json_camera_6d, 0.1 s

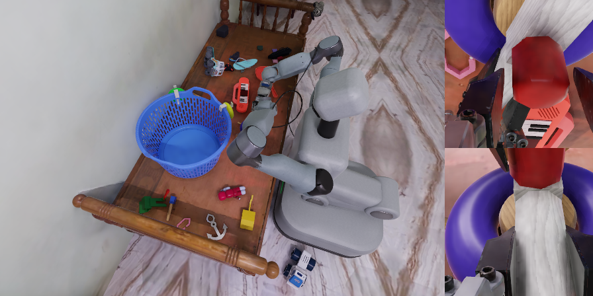R 193 -168 1376, -33 95 2, -92 -32 20, 27. L 179 -156 1323, -7 6 100, -99 8 -7, 41. Camera 1180, 0 -51 -86
{"right": {"position": [0.193, -0.168, 1.376], "rotation": [-0.196, -0.046, -0.979, -0.925, -0.324, 0.200], "gripper": 0.027}, "left": {"position": [0.179, -0.156, 1.323], "rotation": [0.079, 0.996, -0.050, -0.995, 0.075, -0.071], "gripper": 0.041}}

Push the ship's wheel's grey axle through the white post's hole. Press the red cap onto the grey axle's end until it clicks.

{"right": {"position": [0.193, -0.168, 1.375], "rotation": [-0.195, -0.046, -0.980, -0.925, -0.323, 0.199], "gripper": 0.001}, "left": {"position": [0.179, -0.159, 1.312], "rotation": [0.081, 0.996, -0.049, -0.994, 0.077, -0.071], "gripper": 0.043}}
